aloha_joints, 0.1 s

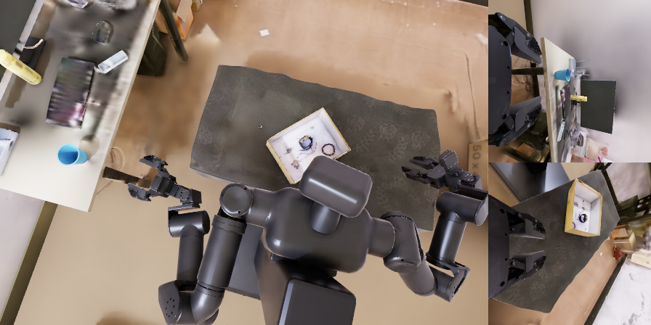R joints 27 -42 -35 -124 3 41 79, 333 -411 256, 35 45 -82, 79 -62 0, 34. L joints 88 2 38 -152 54 -21 59, 9 618 411, 13 97 -22, 99 -13 0, 82. Camera -11 201 1403, 15 4 -99, 26 -97 0
[1.543, 0.030, 0.661, -2.647, 0.950, -0.371, 1.038, 1.00, 0.464, -0.734, -0.605, -2.156, 0.060, 0.716, 1.383, 0.41]

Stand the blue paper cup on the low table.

[1.554, 0.014, 0.697, -2.655, 0.993, -0.369, 1.071, 1.00, 0.490, -0.736, -0.668, -2.113, 0.053, 0.662, 1.415, 0.42]
